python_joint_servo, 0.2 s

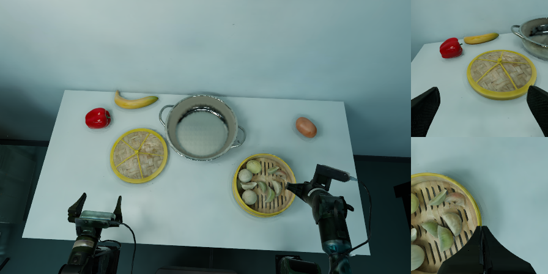R joints -8 63 -38 -6 46 14, 237 -332 155, 40 -11 -91, -28 -96 -1, 0. L joints 1 -1 1 -5 24 10, 172 297 152, 93 2 -36, -3 -99 -12, 99. Camera 52 -27 982, 38 2 -92, 5 -100 0
right.servo_j([-0.135, 1.100, -0.656, -0.103, 0.796, 0.239])
right.gripper.move(0.000)
left.servo_j([0.014, -0.018, 0.023, -0.087, 0.424, 0.171])
left.gripper.move(0.099)

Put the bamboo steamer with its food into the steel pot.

right.servo_j([-0.135, 1.104, -0.650, -0.103, 0.787, 0.238])
